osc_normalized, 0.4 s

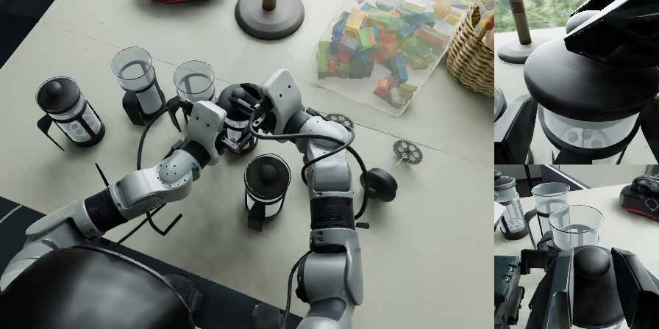R 405 67 161, 33 92 -18, 94 -34 0, 26. L 404 66 114, 95 -26 -15, -27 -96 0, 68. Camera 83 -70 686, 37 14 -92, 35 -94 0

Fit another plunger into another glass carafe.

[0.002, -0.002, 0.003, 0.000, 0.000, 0.000, 1.00, 0.000, 0.000, 0.000, 0.000, 0.000, 0.000, -0.27]
